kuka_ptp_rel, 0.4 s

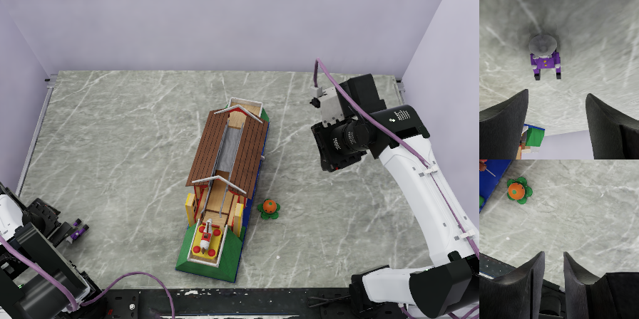R joints 17 75 81 -71 -5 -7, 253 -213 242, 41 22 -89, 43 -90 -2, 19. L joints 43 71 39 -55 10 -97, 189 400 64, 19 -7 -98, 63 77 7, 59. Camera -189 9 974, 52 -4 -85, -2 -100 3

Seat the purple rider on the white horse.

R: GRIP(19.7)
L: PTP_REL {A1 0.43, A2 0.78, A3 -0.58, A4 0.80, A5 0.14, A6 0.00}
L: GRIP(59.6)
